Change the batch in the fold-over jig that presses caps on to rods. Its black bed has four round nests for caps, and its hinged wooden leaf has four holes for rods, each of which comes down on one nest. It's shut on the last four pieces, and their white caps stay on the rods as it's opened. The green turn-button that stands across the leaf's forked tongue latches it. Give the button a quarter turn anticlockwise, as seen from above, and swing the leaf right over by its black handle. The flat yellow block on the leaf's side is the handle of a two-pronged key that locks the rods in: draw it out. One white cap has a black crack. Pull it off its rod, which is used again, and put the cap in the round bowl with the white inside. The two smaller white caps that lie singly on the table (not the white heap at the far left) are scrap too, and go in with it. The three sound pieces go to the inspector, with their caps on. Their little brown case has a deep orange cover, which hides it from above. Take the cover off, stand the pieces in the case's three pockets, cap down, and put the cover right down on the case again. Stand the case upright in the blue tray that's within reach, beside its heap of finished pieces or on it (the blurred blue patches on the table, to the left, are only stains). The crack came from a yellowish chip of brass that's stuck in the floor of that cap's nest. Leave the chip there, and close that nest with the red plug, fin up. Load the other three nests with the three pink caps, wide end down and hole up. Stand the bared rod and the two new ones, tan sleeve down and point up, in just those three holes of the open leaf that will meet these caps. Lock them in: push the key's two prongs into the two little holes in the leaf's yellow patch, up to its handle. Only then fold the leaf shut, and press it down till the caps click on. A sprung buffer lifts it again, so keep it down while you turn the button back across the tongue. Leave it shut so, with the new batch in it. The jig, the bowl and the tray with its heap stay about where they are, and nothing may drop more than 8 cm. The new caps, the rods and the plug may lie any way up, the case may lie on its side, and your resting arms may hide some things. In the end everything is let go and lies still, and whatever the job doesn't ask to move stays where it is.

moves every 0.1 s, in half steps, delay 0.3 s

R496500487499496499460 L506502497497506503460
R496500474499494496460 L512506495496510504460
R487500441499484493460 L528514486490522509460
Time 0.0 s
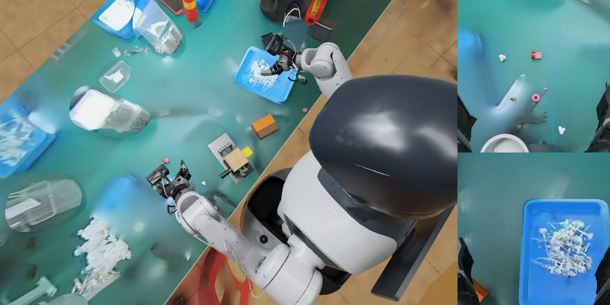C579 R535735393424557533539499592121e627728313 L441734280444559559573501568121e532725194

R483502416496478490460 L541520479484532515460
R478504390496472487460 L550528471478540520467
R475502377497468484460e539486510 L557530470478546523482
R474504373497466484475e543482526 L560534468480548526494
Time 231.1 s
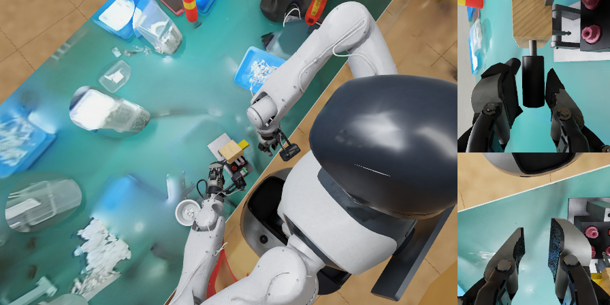C579 R546750301526591467421500438023e574637358 L490757292511543589532584456022e473676174

L494492508
L494492505
L496494504
L500496500
L503500494501498501490
L506504489
L509510486
L513514485
L515518484501500501490
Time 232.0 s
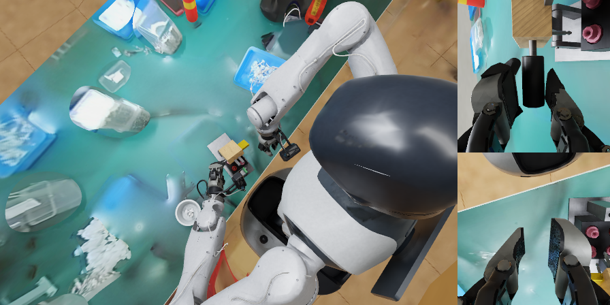C579 R546751301526591467421500438023e574637358 L490757291510543590532584457022e473676174

L515520484
L515524484501500501490
L513524485
L512524486500500500490
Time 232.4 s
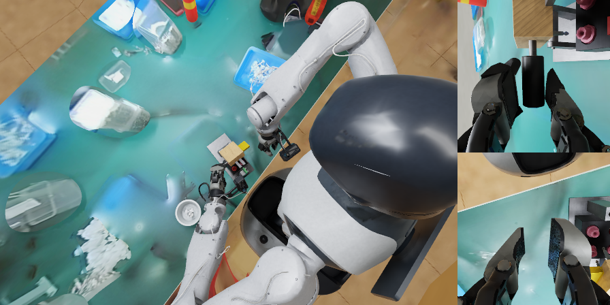C579 R546751301526591467421500438023e574637358 L491758289508541591531585458022e474677173

L509520492
L507516493
L503508497
L501504499
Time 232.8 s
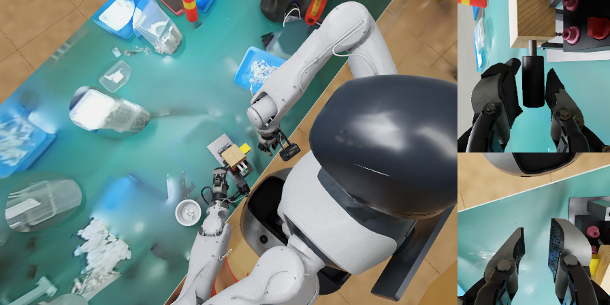C579 R546751301526591467421500438023e574637358 L493762287508540591530587460022e474679173

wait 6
L502502496501500501490
L503502492
L506512489
L506520486
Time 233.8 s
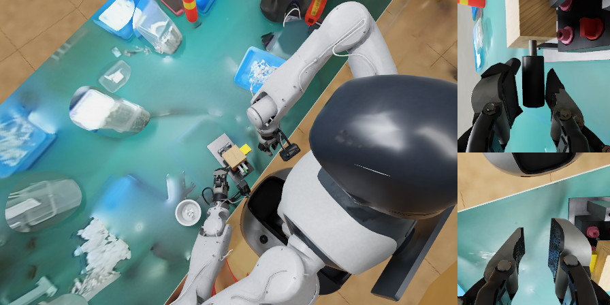C579 R546751301526591467421500438023e574637358 L494763286508540592530587460022e474679173

L506524489
L505524490499498499490
L503522492
L502520493
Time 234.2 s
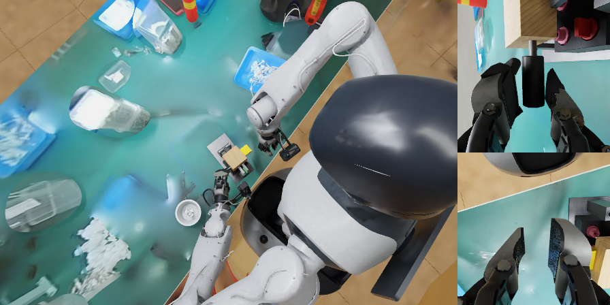C579 R546751301526591467421500438023e574637358 L495765285508539592530587461022e475680173

L500518494
L499514496
L500514494
L500512494
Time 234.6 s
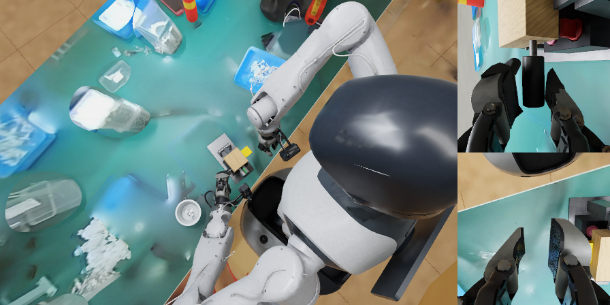C579 R546751301526591467421500438023e574637358 L495768284507538592530587462022e475682174

L500510494
L500510494
L500510494
L500510494
L500508494
L500508494
L500510494
L500510494
L500512494
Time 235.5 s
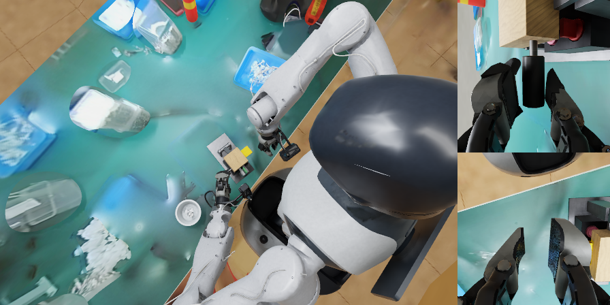C579 R546751301526591467421500438023e574637358 L495768284507537592530588462022e475682174

L500512494
L500512494
L500510494
L500502494
L500496494
L500502494
L499506496
L500508497
L500514497
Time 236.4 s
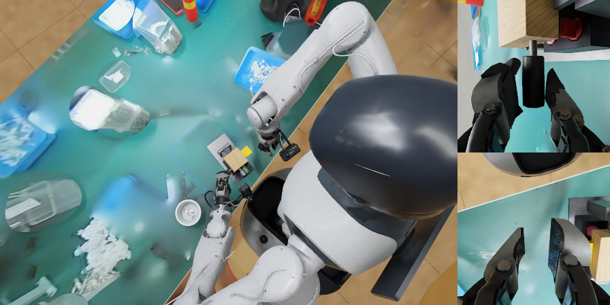C579 R546751301526591467421500438023e574637358 L496768284507539592530587461022e475682174

L500512497
L499512496
L499512496
L499514496
